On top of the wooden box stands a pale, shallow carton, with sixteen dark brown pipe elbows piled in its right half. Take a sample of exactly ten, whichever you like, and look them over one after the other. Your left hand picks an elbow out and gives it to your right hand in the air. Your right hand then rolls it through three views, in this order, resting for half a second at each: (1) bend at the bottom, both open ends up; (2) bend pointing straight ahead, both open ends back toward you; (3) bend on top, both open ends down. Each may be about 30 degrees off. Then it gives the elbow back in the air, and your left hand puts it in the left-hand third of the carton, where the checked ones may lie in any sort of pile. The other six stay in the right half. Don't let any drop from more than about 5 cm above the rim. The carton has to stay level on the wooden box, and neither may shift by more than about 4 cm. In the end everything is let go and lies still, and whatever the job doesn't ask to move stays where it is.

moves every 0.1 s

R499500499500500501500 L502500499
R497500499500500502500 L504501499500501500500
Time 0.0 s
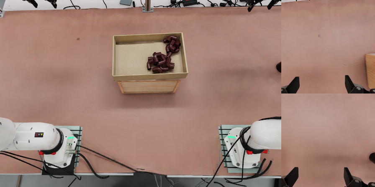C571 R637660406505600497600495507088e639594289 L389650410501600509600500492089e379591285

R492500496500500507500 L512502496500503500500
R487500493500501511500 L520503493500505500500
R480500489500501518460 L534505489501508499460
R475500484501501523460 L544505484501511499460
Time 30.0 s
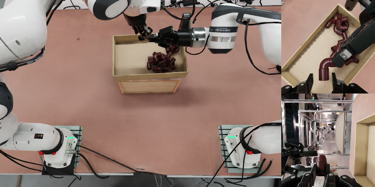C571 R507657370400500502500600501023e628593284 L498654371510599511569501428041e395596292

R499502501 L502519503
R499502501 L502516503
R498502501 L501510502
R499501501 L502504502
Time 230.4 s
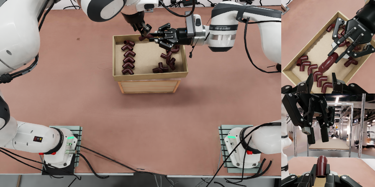C571 R507657371400500500500500600022e628594285 L497646369514598516571502430041e394593284

R500500501477500500490
R500500501458500500490 L501502501
R500500501443500500490 L501504501499501500500
R500500501434500500490 L501509502499502500500
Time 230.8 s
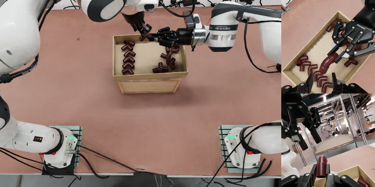C571 R507657371400500500500544590022e628594285 L497646370514598516571502429041e394593284

R500500501430500500490 L502514503
R500500502429500500490 L503518504499503500500
R500500502428500500490 L504520504499503500500
R500500502439500501490 L504516504498503500500
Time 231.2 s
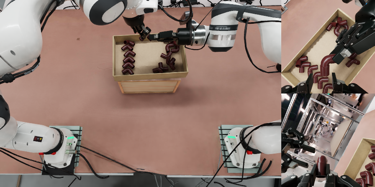C571 R507657371400501500501593535022e628594285 L497651370513598516569502428041e394593284

R500500502450500501490 L504513503498502500500
R500501502469500501490 L505508503
R500500502484500502490 L506505503
R500500503493500502490 L506503503
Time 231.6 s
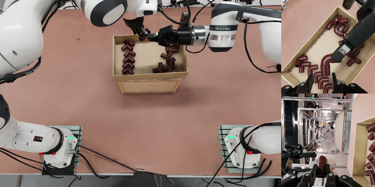C571 R507658371400501500501600503022e628594285 L496653370513598515569502427041e394593284

R499500503497500502490 L506503503
R499499503 L506503503
R499499503 L506503503
R499499503 L506505503
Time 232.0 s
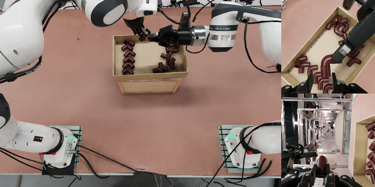C571 R507657371400501500501600501022e628594285 L497654371513598515568502427041e394594285

R499500503 L506505503
R499501503 L506511503
R498502502 L506515503
R498502502 L505516502
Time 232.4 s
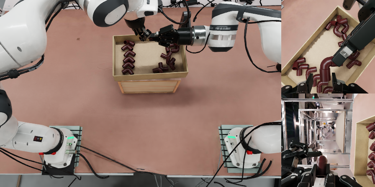C571 R507657371400500500500600500022e628594286 L498657372515598513568500427041e395594287

R498501501 L504515501
R498500501 L502510500
R499499502 L500504500
R499499502
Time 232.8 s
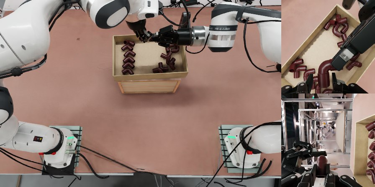C571 R507658371400499500499600500022e627594286 L499660372515598512568499427041e395595289

R499499502
L499500500502500501460
L499500500502500501460
L499500499502500501460
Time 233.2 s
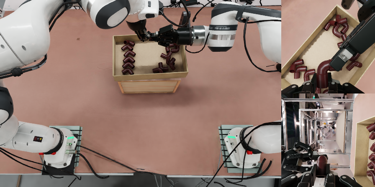C571 R507657371400499500499600501022e627594286 L499660372515598513568499426025e395595289

L498500499501500501475
L498500499501499501477
L498500499501499501477
L498500499501499501477
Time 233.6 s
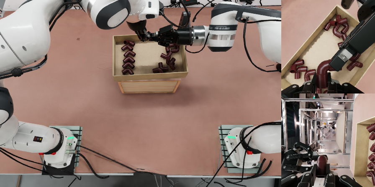C571 R507657371400499500499600501022e627594286 L499660372515598514567500426024e395595289

L498500498
L498500498
L498500498
L498499498
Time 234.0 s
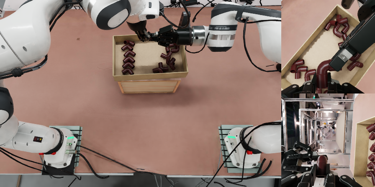C571 R507658371400499500499600501022e627594286 L499660372514598514568501426024e395595289

L498499499
L498499499
L498499499
hold
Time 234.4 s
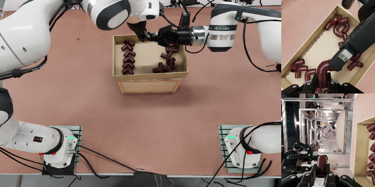C571 R507658371400499500499600501022e627594286 L499660372514598514568501427024e395594288

hold
hold
hold
R501500501499500500518
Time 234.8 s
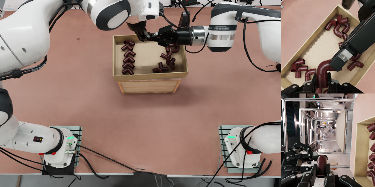C571 R506657371400499500499600501022e627594286 L499660372514598515568501427023e395594288

R501500501499500500518
R501500501499500500518
R501501500500500500511
hold
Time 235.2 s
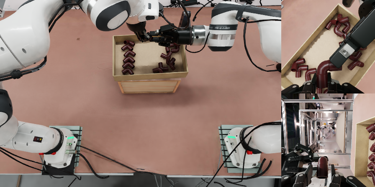C571 R507657372400499501499600500040e627594286 L499660372513598515568502427023e395594287

R499501497
R499501497
R499501497
R499501497
R499501497
R499501497
R500501497
R502501498
R514501499 L501501501
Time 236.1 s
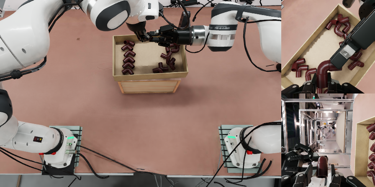C571 R507657372400499500499600500040e628594286 L498660372513598515568502427023e395594287

R527501499 L499502501
R547501499 L486514507499499499490
R564500499 L473527512499498499490
R582498497 L457545519499497499490
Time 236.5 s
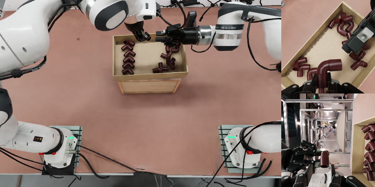C571 R517659373400498499498600500040e630593286 L495664375513598514570501428023e394594287

R592496494 L446557522499497499490
R599495492 L443563520500497499490
R601494490 L446565517500497499490
R595494489 L463553508
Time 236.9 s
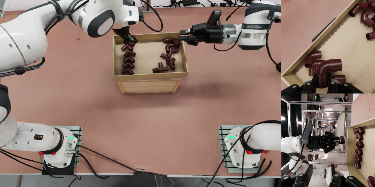C571 R545659374400498500498600502040e636591280 L479682383513598513573500431024e391593287

R588495489 L479541501
R564495489 L493524496
R544496490 L500513495
R522496490 L502506496
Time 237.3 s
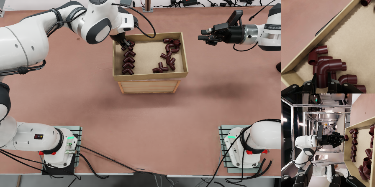C571 R565659374400498501498600503040e639591277 L475691384512598513574500432024e391593288

R509496489 L502503497
R504496490 L502502497
R503495490 L502501497
R503495490 L502501497
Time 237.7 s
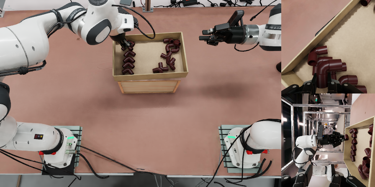C571 R566659374400498501498600502040e640591277 L475691384513598514573500432024e391593288

R503496490 L501500497
R504496492 L501502497
R504496494 L501505497
R503497497 L500513498
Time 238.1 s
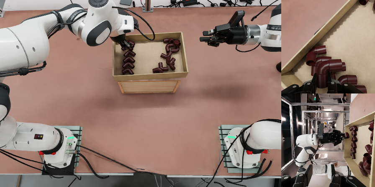C571 R566658371400499500499600501040e640590274 L476692383514598514572500431024e391593287

R503499500 L500520499
R502501501 L500520500
R501502502 L501518501
R500502502 L502513503
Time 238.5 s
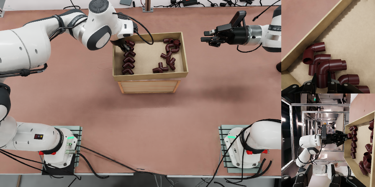C571 R567658371400499500499600501040e640590273 L475697381514598514572500431023e391593287

R499502502 L503508505
R499502502 L503506506500499500514
R499502502 L503505506500499500512
R499502502 L503505506500499500512
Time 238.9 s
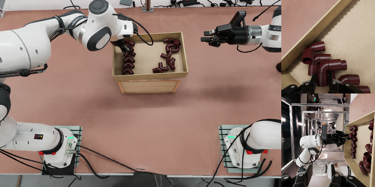C571 R567658371400499500499600501040e640590273 L475697381514598514572500431032e391593287

R499502502 L503505505500499500507
R499502502 L503505505
R499502502 L502505505
R499502502 L502504505
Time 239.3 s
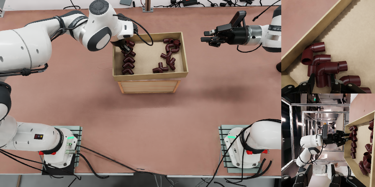C571 R567658371400499500499600501040e640590273 L475698382514598514573500431035e391594288

R499502502 L502501504
R499501502 L502500503
R499500502 L502500501
R499499502
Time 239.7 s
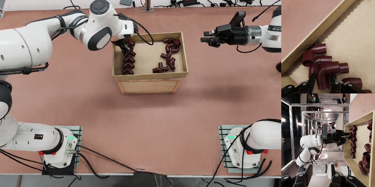C571 R567658371400499500499600500040e640590274 L475699383514598515573500432035e391594289

R499499502 L501499500
R499499502 L501498499
R499499501497500500500 L503485497499498501500
R499500500493500500500 L506473496499496501500
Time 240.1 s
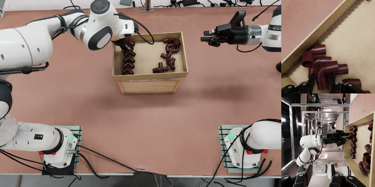C571 R567658371400499500499600500040e640590274 L476698383514598514574499432035e391594289

R499500500480500499500 L522465487498487501500
R499500500467500499500 L536462479498479501500
R499499500454499499500 L556471466499472501500
R499499500446499499500 L571481457499469501500
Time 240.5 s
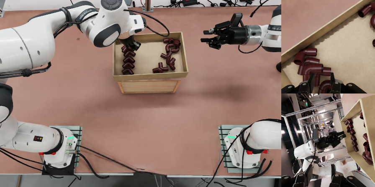C571 R567658371400499500499597474040e640590274 L484689379510598516585500447035e393594288

R499499500441499499500 L581491453498467501500
R499500499438500499500 L586497454497466500500
R499500499437500499500 L581499462497466499500
R499500499437500499500 L576500468498467499500
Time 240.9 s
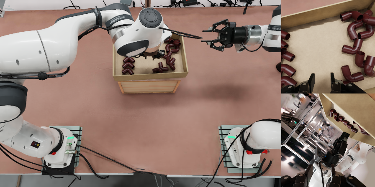C571 R567658371400499500500563423040e640590274 L508687363503598519598501481035e402599294

R499500499437500499500 L555499481498474499500
R499500499437500499500 L538498489498481499500
R499501499437500499500 L519495498498489499500
R499501499437500499500 L506492502499495500500
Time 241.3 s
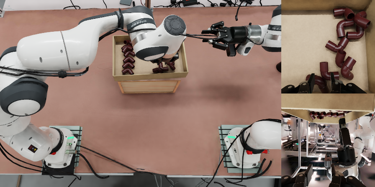C571 R567658372400499499501495400040e640590274 L523690357499598518600500505035e413606300

R499501498437500499500 L500490502
R499501498437500499500 L498489500
R499501498438500499500 L499490497
R499501498438500498500 L499491496
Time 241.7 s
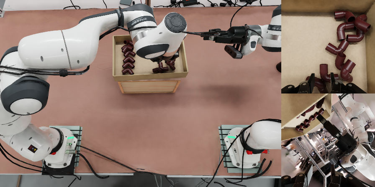C571 R567658372400499499502436423040e640590274 L524689358499598518600500506035e414607300

R499500497446501498500 L499492496
R499500497453501498500 L499494496
R499500497468501499500 L498496497
R499499496479501499500 L498498498
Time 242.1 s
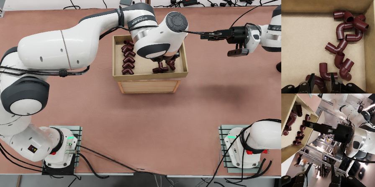C571 R567658372400499499502410456040e640590274 L524687357499598518600500506035e414607300

R499499496488501499500 L497498498
R499499496493501499500 L497498499
R499499496496501499500 L497499499
R499499496497501499500 L497499499
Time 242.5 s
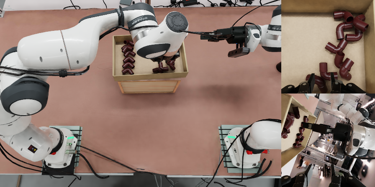C571 R567658372400499499502407463040e640590274 L524687357499598518600500506035e414607300

R499499496497501499500 L497499499
R499499496 L498500499
R499498496 L498501499
R500498496 L498502499
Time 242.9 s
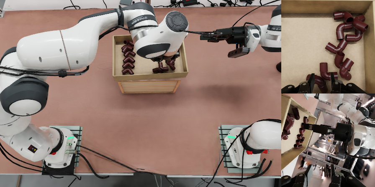C571 R567659372400499499501406465040e640590274 L524687357499598519600500506035e414607300

R500497496 L498502499
R501497497 L499501499
R500498499
hold
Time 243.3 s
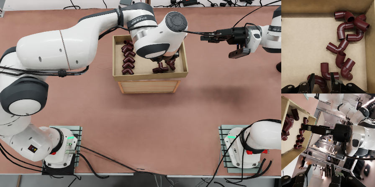C571 R567658371400500500500406465040e640590272 L523687357498598518600501506035e414607300

hold
R500500502
R500500502
R500500502
R500500502
R500500502
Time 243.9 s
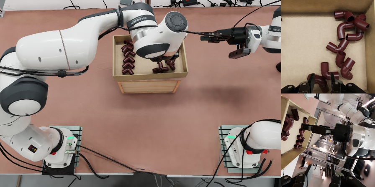C571 R567658371400500500500406465040e640590271 L523687357498598518600501506035e414606300

R500500502
R500500502
R500500502 L500503501
R500500502 L500505501
R500500502 L500512503
L501518505
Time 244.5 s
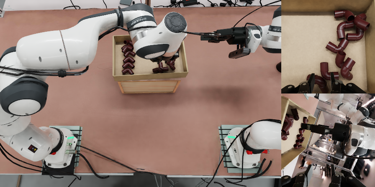C571 R567658371400500500500406465040e640590271 L523688357499598518600500506035e413606300

L501524506
L502527508
L503524507
L504520507
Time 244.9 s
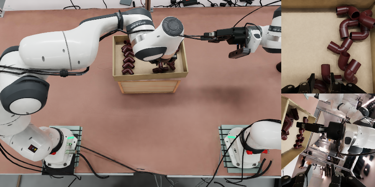C571 R567658371400500500500406465040e640590271 L522693358499598518600500505035e413607301

L505513506
L506509506
L506506506
L506506506
L506506506
L506506506
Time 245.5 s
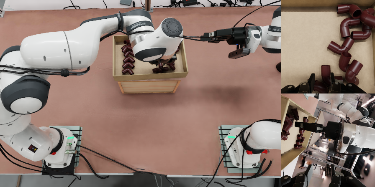C571 R567658371400500500500406465040e640590272 L522695358499599517600500505035e413607301

L506508506
L505510506
L505515507
L504519508
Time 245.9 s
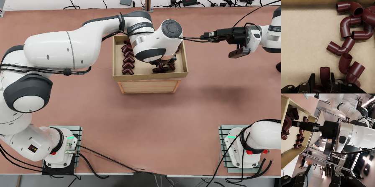C571 R567658371400500500500406465040e640590272 L522698358499599517600500505035e414608302

L504518507
L503515505
L503509503
L502503502
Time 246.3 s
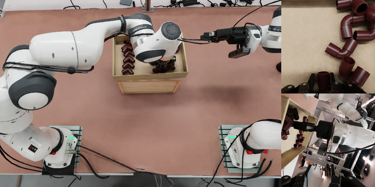C571 R567658371400499500500406465040e640590272 L523704360499599516600500505035e415610304

L502500501502498500500
L501499501503498500500
L501499501503498501500
L500499501502498501500
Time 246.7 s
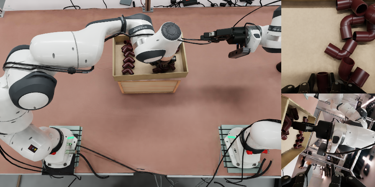C571 R567658371400499500501406465040e640590272 L523704360500599517600500505035e415610304

L500499500502499501465
L500499501501499501465
L499499501501499501466
L499499501500500500478
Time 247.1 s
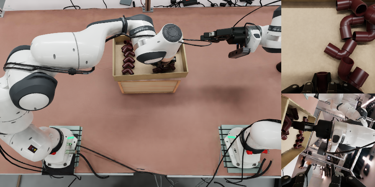C571 R567658371400499500501406465040e640590272 L524704360499598518600500506023e416610304

L499499501500500500478
L499499501500500500478
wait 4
L500498499
L500497499
L500487498
L500476497
R493500500 L494456498500495498490
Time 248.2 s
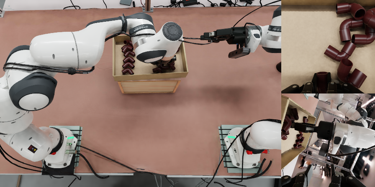C571 R567658371400499500501406465040e639590272 L524701361499598519600500507023e415609303

R485499500 L489439498500490496490
R461497500 L474424503498478491490
R438494501 L460416510497469487490
R417494501 L447420518497463484490
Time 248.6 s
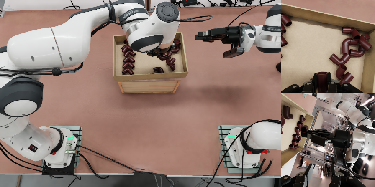C571 R557656371400498500502407465040e638590272 L519679365504598520595490528023e409603298

R407494500 L439428523496461483490
R408494501 L442444518495462484490
R413494503 L448457513495464484490
R435496506 L467476504496475488490
